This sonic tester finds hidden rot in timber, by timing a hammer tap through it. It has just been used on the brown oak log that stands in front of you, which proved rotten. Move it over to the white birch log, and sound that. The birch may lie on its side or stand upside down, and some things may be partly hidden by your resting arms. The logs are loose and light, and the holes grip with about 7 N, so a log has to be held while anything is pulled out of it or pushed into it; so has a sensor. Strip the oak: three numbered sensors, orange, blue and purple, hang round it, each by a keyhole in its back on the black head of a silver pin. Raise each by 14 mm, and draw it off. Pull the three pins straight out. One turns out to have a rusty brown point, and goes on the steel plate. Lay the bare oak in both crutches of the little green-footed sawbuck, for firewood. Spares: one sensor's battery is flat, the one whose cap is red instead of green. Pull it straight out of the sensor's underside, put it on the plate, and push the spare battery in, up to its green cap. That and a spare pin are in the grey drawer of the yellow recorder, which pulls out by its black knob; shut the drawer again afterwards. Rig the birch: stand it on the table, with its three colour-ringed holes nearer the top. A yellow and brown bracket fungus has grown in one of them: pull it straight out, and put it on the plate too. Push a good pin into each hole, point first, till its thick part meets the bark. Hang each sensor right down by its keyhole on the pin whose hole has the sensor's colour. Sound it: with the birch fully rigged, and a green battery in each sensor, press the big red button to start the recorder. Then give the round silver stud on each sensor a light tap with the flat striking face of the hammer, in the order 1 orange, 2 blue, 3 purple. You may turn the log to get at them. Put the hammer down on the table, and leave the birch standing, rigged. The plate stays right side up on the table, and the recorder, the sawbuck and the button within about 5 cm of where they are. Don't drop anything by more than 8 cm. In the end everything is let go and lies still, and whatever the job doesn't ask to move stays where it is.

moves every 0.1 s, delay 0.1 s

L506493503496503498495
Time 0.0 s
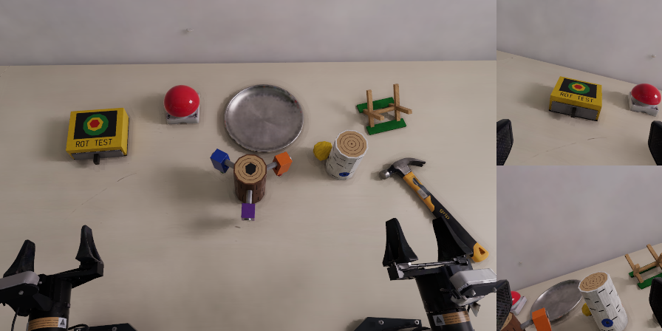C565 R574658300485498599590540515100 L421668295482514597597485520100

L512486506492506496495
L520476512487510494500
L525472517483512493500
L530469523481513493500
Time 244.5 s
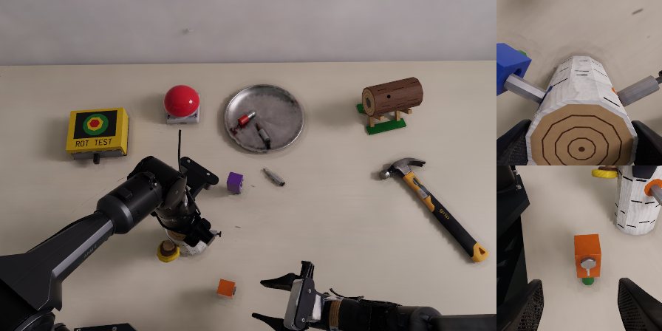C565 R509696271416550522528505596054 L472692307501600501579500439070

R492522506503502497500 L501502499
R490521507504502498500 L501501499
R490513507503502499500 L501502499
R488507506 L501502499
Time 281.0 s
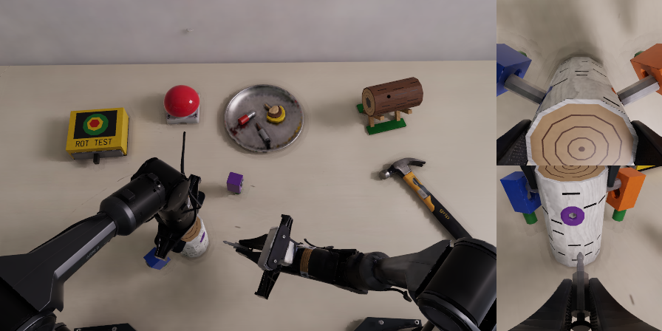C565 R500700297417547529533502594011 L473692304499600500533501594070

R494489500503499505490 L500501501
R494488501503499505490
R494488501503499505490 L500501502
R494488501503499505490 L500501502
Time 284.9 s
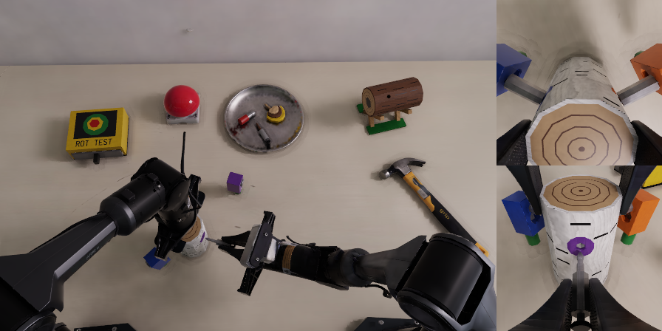C565 R490699298414543528531500595011 L473692304499600500533501594070

R485498507 L500501502
R486498506 L500501502
R490500504 L500501501
R491500504 L500501501
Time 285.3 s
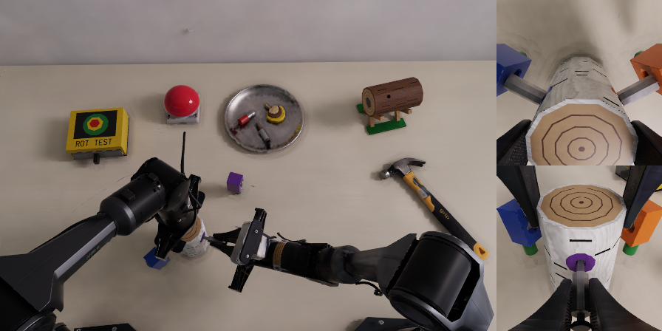C565 R487699300414542529531500595011 L473692304499600500534501594070

R491500504 L500501502
R490500504 L500501502
R491500504 L500501501
R492500503 L500501501
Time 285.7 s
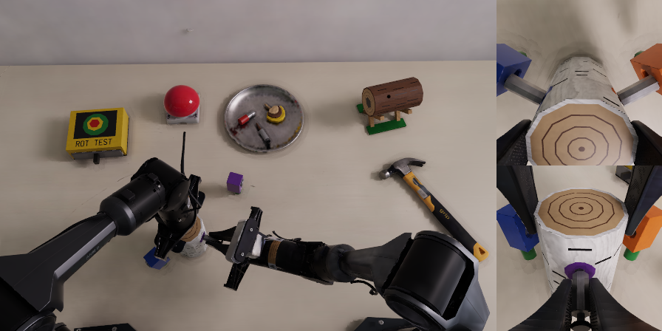C565 R484699301414542529531499595012 L473692304499600500534501594070

R493500502 L500502501
R494500503 L500501501
R494500502
R494500502
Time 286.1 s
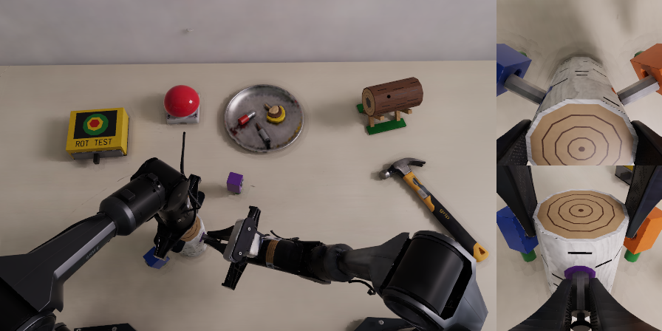C565 R484699301414543529532500595012 L473692304499600500534500594070

R494500502
R495500502
R495500502
R494500502
R494500502
R495500502
R494500502
R494500502
R495500502
R495500502
R496500501
R498500501
R498500501
R498500501
R498500501499500500520
R498500501499500500520
R499500500499500500514
hold
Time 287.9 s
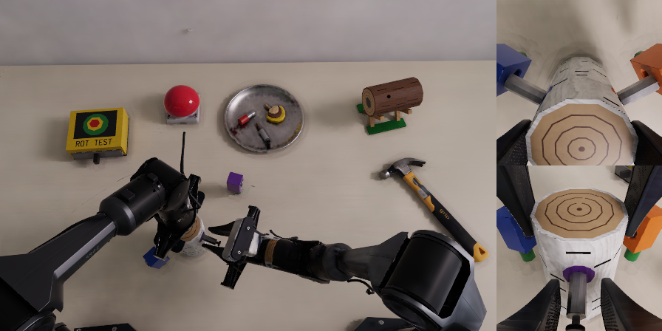C565 R483699301415543529532500595029 L473692304499600500534500594070

R509496496
R517494494
R529495498500499500525
R536495506501499500525
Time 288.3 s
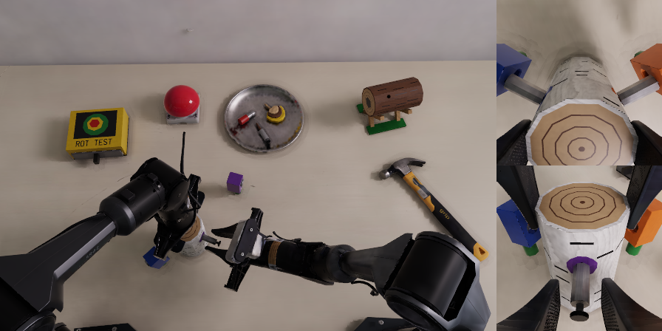C565 R488699300415545528532501595042 L473692304499600500534500594070

R537497516501499500512
R535499520500498500500
R534501523500498499500
R522500514
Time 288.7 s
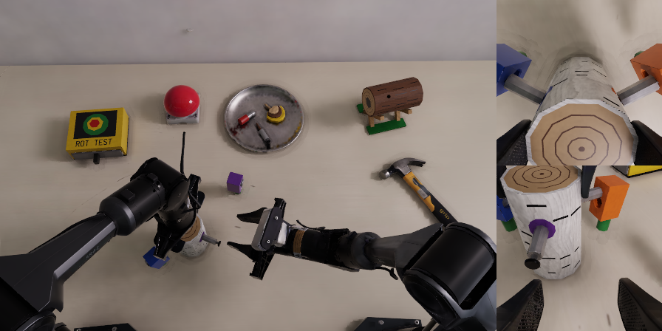C565 R500701308416547528532500595054 L473692304499600500534500594070

R519501516500498500500
R519502524499498500500
R520503528
R515504531499498499500
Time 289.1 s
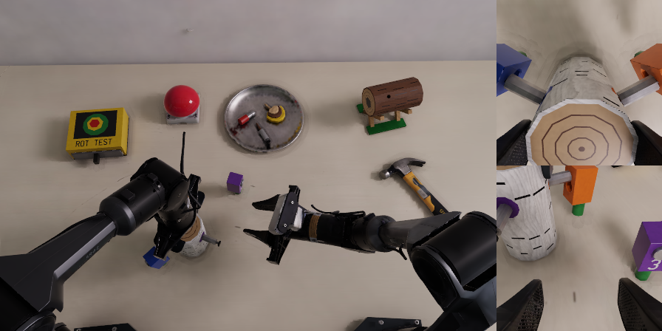C565 R507702315417549526530500595054 L473692304499600500534500594070

R510504534499498498500
R508504535
R507505525
R502506520499500498500
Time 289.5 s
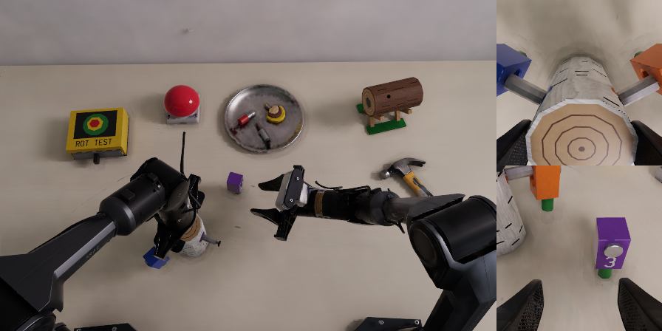C565 R509704326417550524528501596054 L473692304499600500534500594070

R498506518
R497506518500501498500
R499504512
R496503507
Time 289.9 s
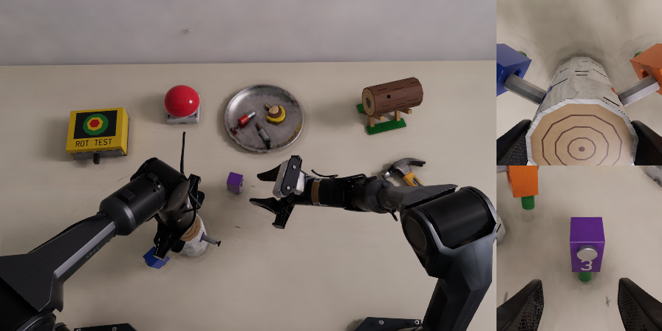C565 R508706332418552525529500596054 L473692304499600500534500594070

R493503504
R492502503
R492502503
R492501504
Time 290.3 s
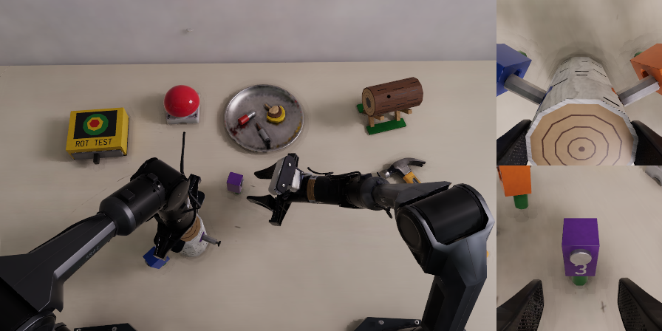C565 R506707333418552524528500596054 L473692304499600500534500594070

R494501503
R495500503
R496500503
R497500503
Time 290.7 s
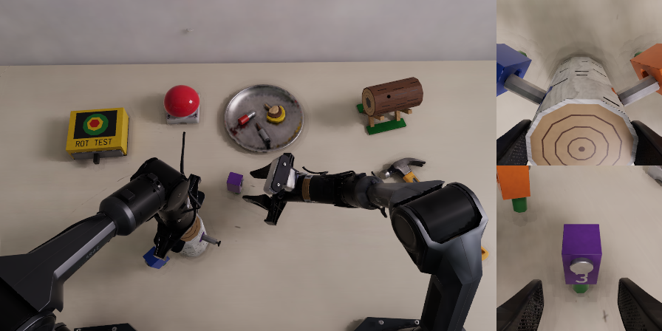C565 R504707333418553524528500596054 L473692304499600500534500594070

R499500502
hold
hold
hold
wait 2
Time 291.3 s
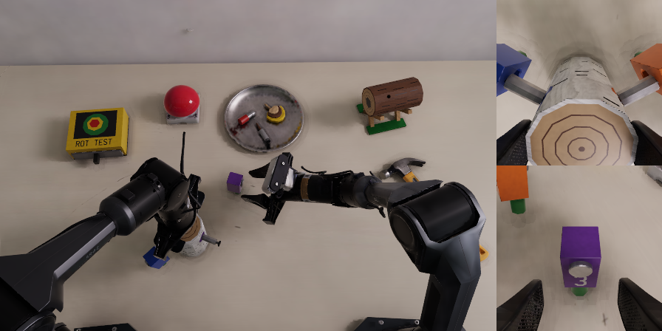C565 R504707334419552525529500596054 L473692304499600500534500594070

hold
hold
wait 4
R493501502
R485503504
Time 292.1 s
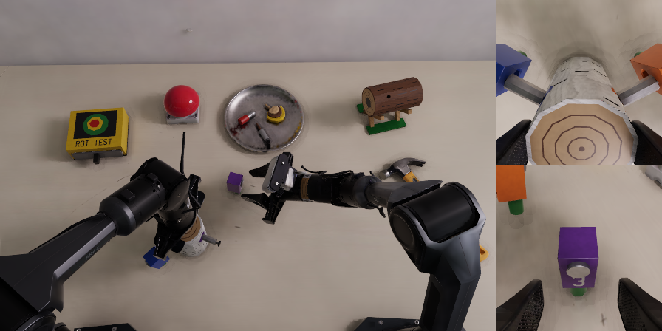C565 R504707334419552525529500596054 L473692304499600500534500594070

R479504506
R476504507
R482503506
R489502504
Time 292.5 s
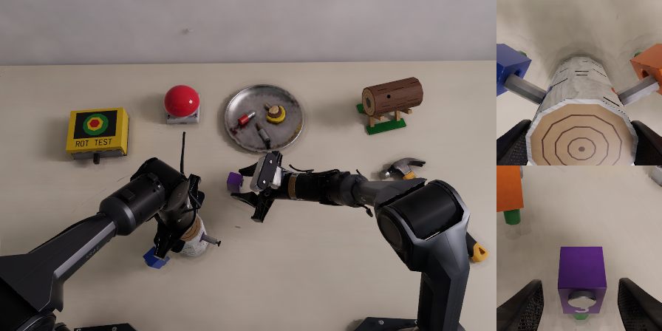C565 R496709335419553525529500596054 L473692304499600500534500594070

R495501503
R498500502
R499500502500500500465
R500500502500500500465
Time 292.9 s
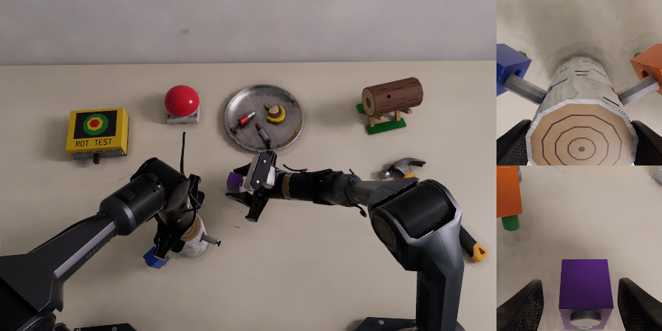C565 R495709336419553525529500596040 L473692304499600500534500594070

R500500501500500500479
R500500501500500500491
R500500500500499500491
R500500500500499500491
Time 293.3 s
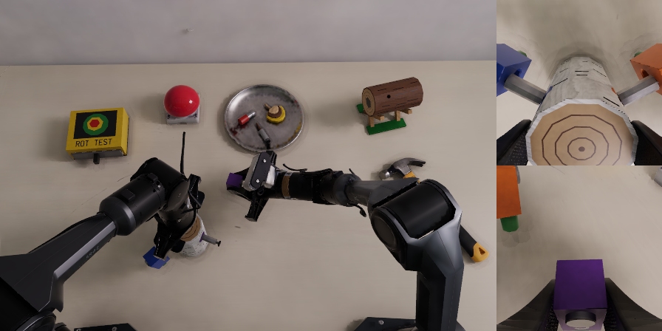C565 R495709336419553525529500596028 L473692304499600500534500594070

hold
hold
hold
R500499500
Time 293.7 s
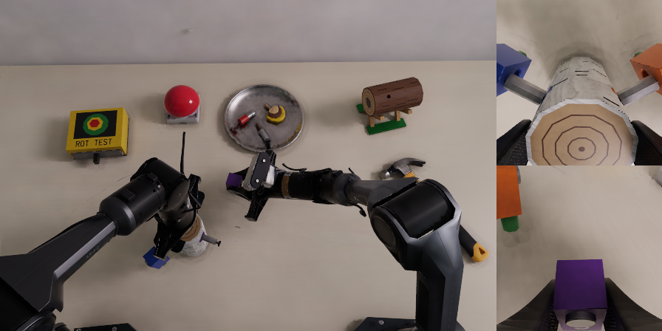C565 R495709336419553524528500596028 L473692304499600500534500594070

R500493499
R500487498
R500483484499499502490
R499479471499499504490
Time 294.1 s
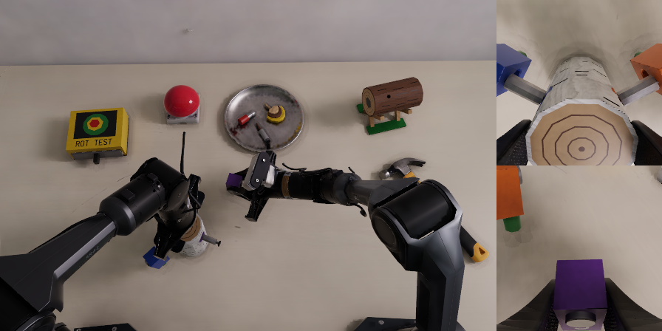C565 R495708335419553523528501596028 L473692304499600500534500594070

R499483473499499504490
R498485468500499505490
R499485464501498506490
R500485458501498507490
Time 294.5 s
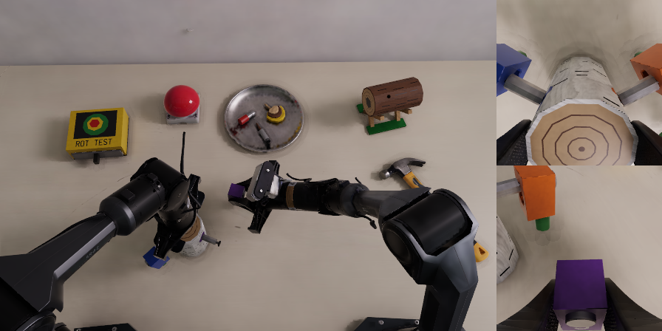C565 R497705324418553522528505596028 L473692304499600500534500594070

R498486470501498506490
R501486470502499506490
R505486466502500506490
R508486461502501506490
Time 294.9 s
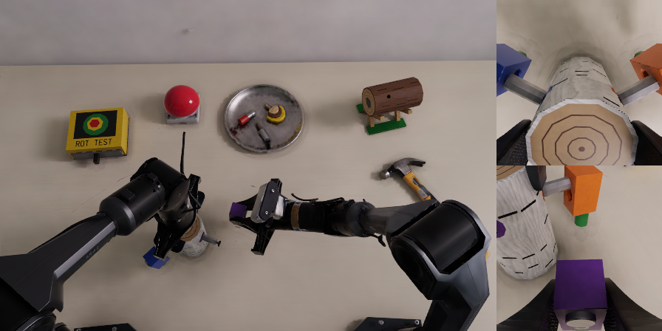C565 R498704315416550520527506596028 L473692304499600500534500594070

R504488471502501505490
R503488476503501505490
R502488479504502505490
R503488479505503504490
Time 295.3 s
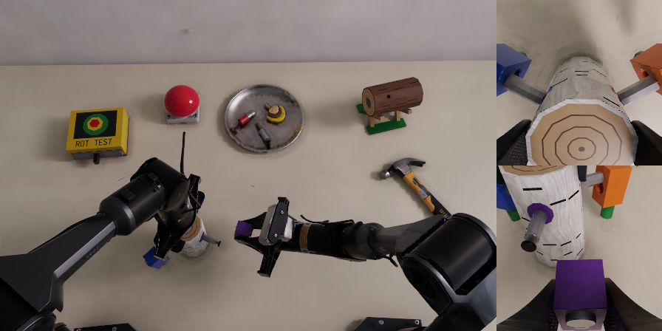C565 R500702304415548522528507596028 L473692304499600500534500594070

R502488481504502504490
R502488485504502504490
R501489488504502504490
R500490492503501503490
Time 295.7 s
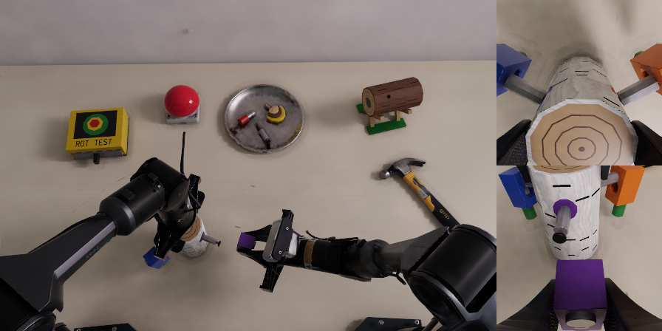C565 R501701298415546525530505595028 L473692304499600500534500594070

R497491494503501503490
R494491495503502503490
R492492495504502503490
R492492496504502503490
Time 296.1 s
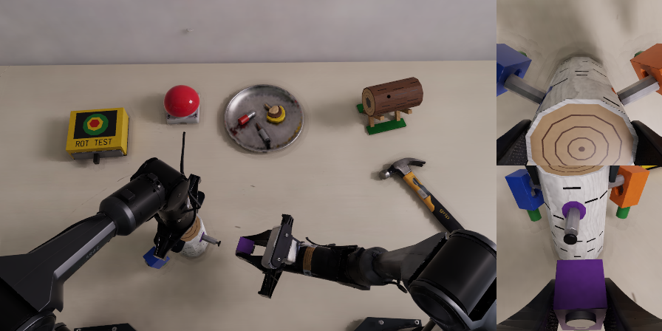C565 R500701296415545527532503595028 L473692304499600500534500594070

R495493497503501502490
R498494498502501502490
R499495499
R500495499
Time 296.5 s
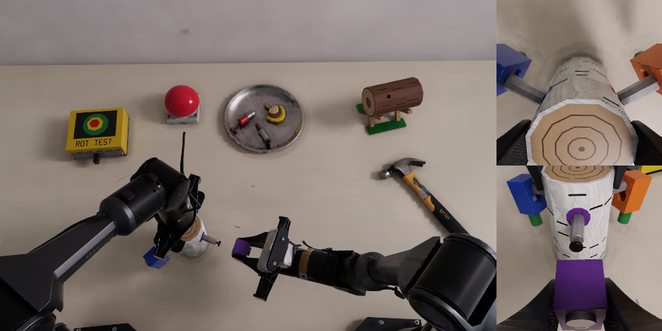C565 R499700296415544528533502594028 L473692304499600500534500594070

R500495499
R500495499
R499495499
R499495499
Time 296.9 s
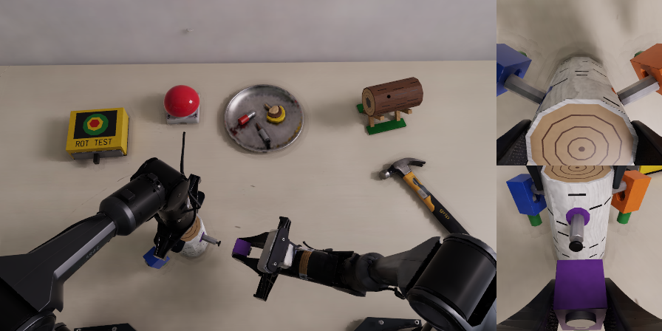C565 R499700296415544529533502594028 L473692304499600500534500594070

R499496500
R500498500
hold
hold
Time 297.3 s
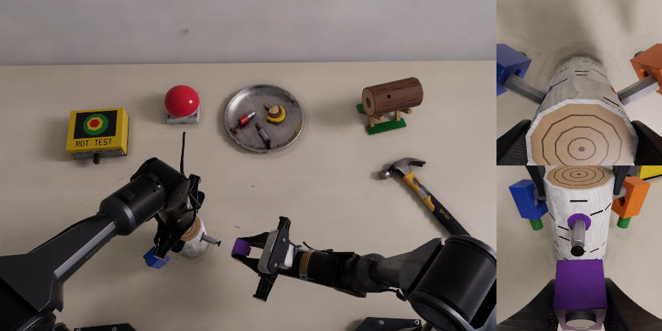C565 R499699296414543529533502594028 L473692304499600500534500594070

hold
R496500502
R493501503
R492501503
R491502504
R491504505499500500490
R490506505
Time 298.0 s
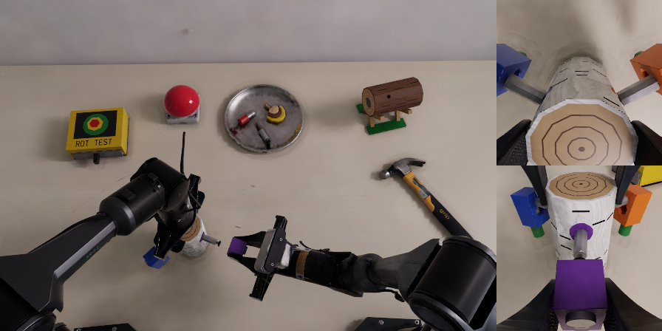C565 R496698296414541529533501595028 L473692304499600500534500594070

R490506505
R493505503
R496505502
R498506502
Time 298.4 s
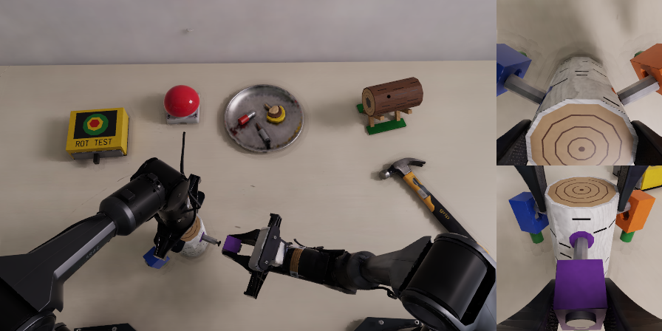C565 R494698297413540529532501595028 L473692304499600500534500594070

R498506502
R499506502
R499506502
R500506501
R500504501
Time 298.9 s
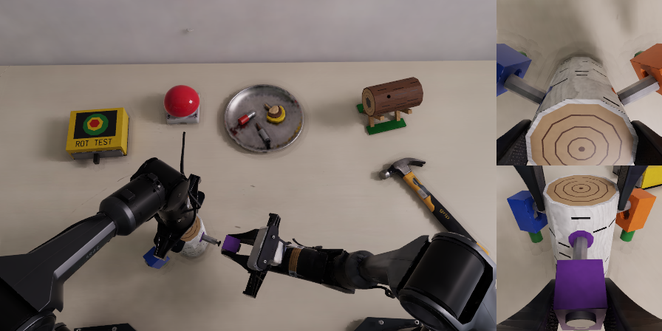C565 R493699297414541529532501595028 L473692304499600500534500594070

R500502500
hold
hold
hold
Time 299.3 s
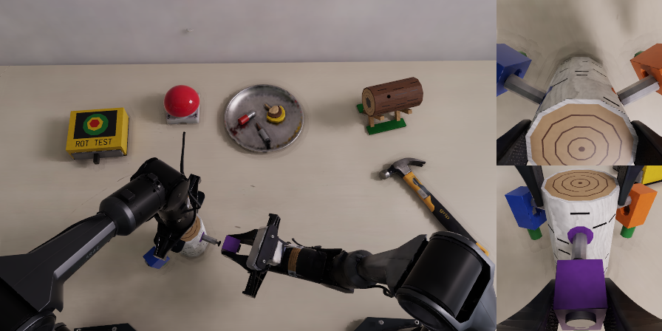C565 R494699297414542529533502595028 L473692304499600500534500594070

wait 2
R497500502
R494500503
R491500504
R490501504
R493503503
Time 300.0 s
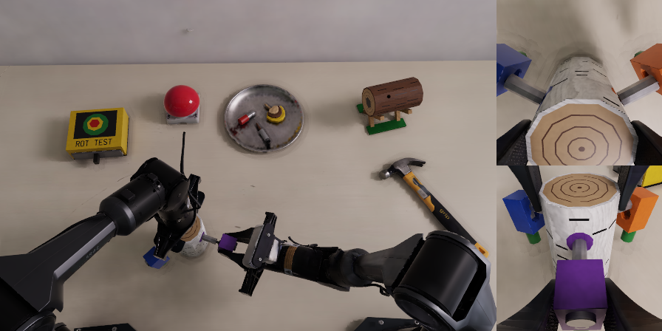C565 R491699299414542529532502595028 L473692304499600500534500594070

R496506502
R498508501
R499508500
R499507499
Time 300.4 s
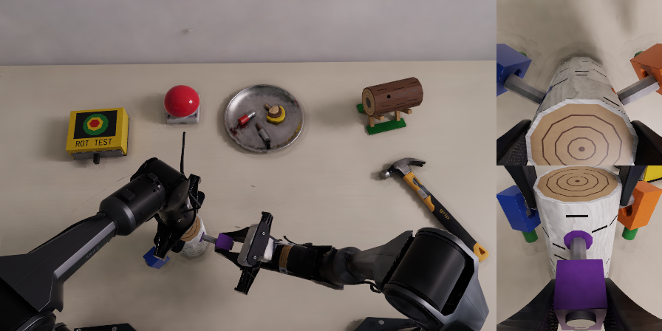C565 R490702299414543529533503594028 L473692304499600500534500594070

R499504500
R500502500
R501503500
R501502500
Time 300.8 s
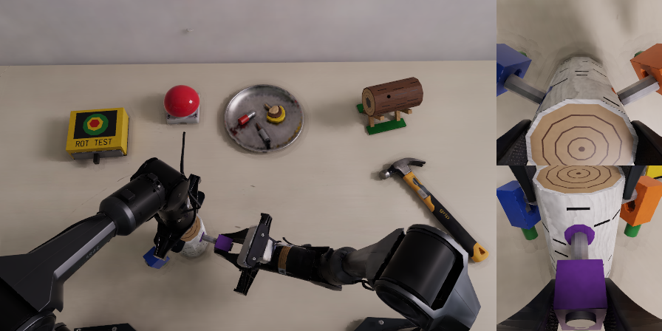C565 R490703299414542529533503594028 L473692304499600500534500594070

R500502499
R500502499
R501502500
R501502500
R501502500
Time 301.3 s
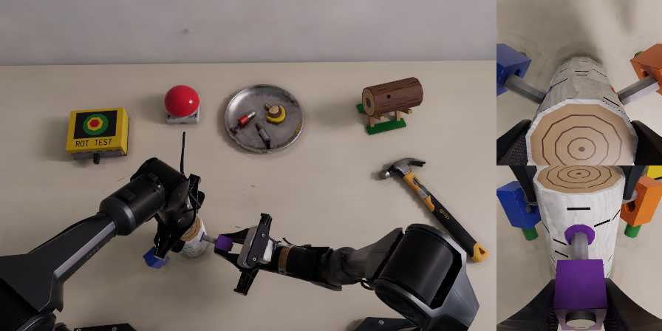C565 R490703299414542529533503594028 L473692304499600500534500594070

R500502499
hold
hold
hold
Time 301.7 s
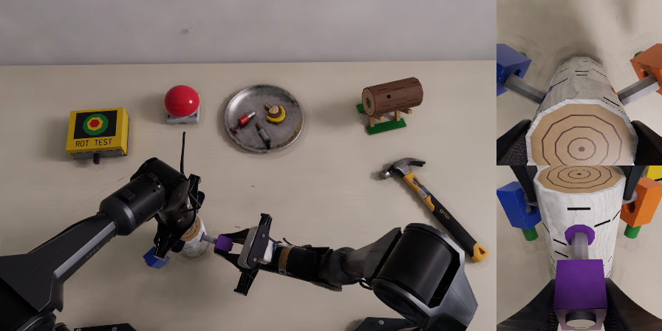C565 R489703299414541529533502594028 L473692304499600500534500594070

hold
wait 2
R501502500499501500525
R501501500499501500525
R501500500500501500516
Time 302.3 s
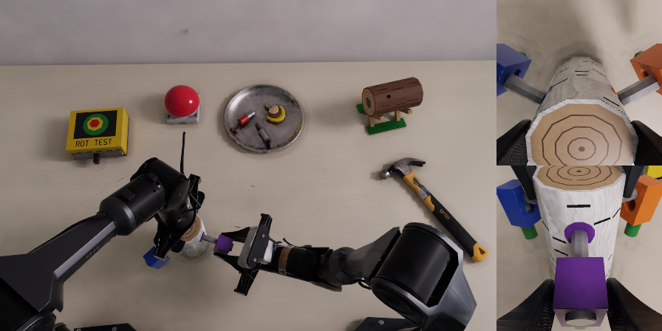C565 R490704299414542529533503594050 L473692304499600500534500594070

R501498499
R509497496
R518496493 L500500500
R527489488
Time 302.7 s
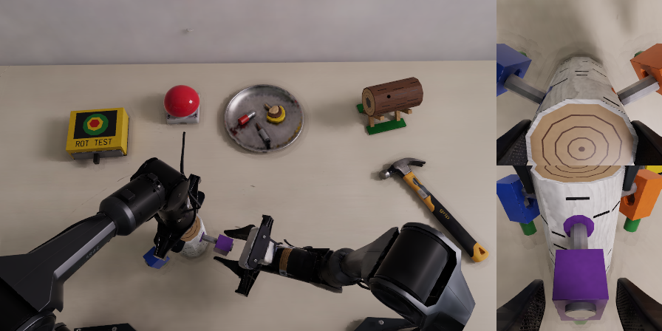C565 R492705298415543529534503594051 L473692304499600500534500594070

R532482485500499501500
R532475481 L500500500500500500527
R530472479501499501500 L500500500500500500527
R526476481 L500500499500500500519
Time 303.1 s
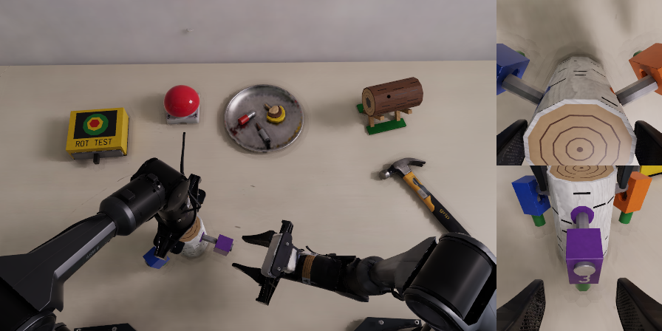C565 R502697293414541529533502594051 L473693305500600501534499594092

R527487499502505495500 L498498497
R529496516503510492500 L498497497
R529504529504512489500 L499491498501500499500
R528507536505513489500 L500485499502500498500
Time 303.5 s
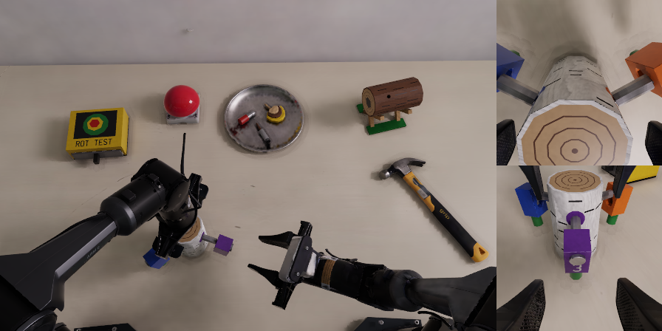C565 R510694295419545537540497592051 L473693305500600502534498594095

R524507537505512489500 L500481499503500497500
R524505538505512489500 L500475498505500496500
R526505538504512489500 L501470498506500495500
R527506537503512489500 L501467498506500495500
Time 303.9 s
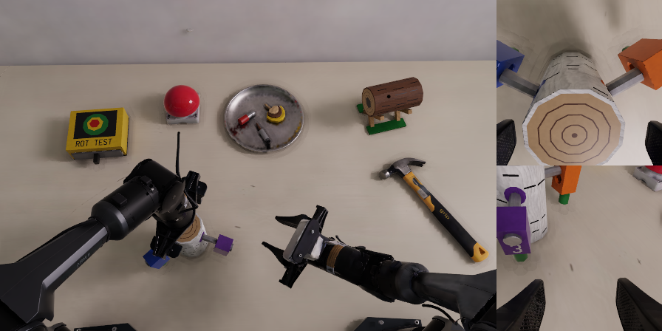C565 R518697307430552549550486585051 L474687305504600507534492594095

R530506535503512489500 L501470504507502496460
R532507534502512488500 L502472509507503497460
R534509533500512488500 L502474512507504497460
R536509531499512488500 L502479523508507500460
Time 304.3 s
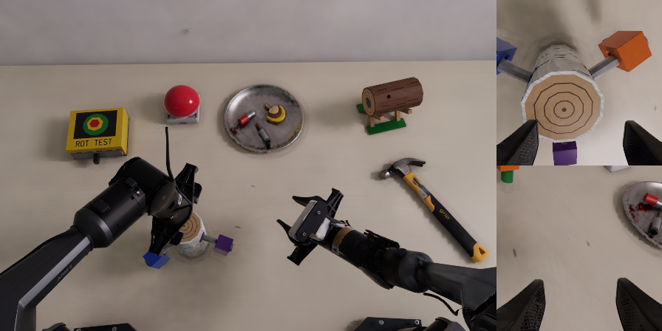C565 R528698319444557560559477578051 L475680307508599514536484592048

R538509529498512488500 L502484533509510502460
R539509527498512488500 L502488540509512504468
R527507518498508491500 L501494529506509504485
R529507516497508492500 L500495531506508504500
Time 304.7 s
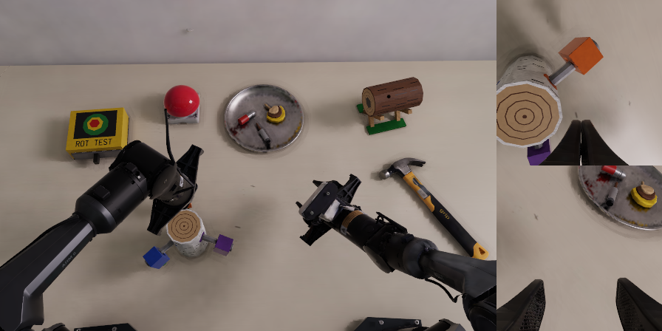C565 R539700328459564565564469570051 L476677317507598521547478585000

R534507516496509491500 L501495537507509504500
R540508519495511490500 L502495544509512505500
R530507513495508492500 L501495534507509504500
R532507511494508492500 L500496533507509504500
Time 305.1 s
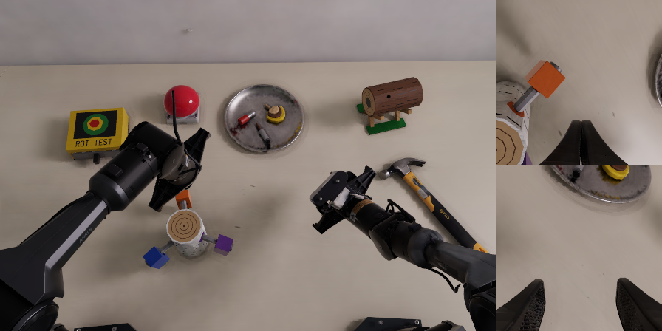C565 R549702333471569566567465565051 L476677328505596526557476578000

R537507510493509492500 L499496537507509505500
R543507511493510491500 L499496543508511506500
R534506508494508493500 L499496534507509504500
R535506505492508494500 L497497535507509505500
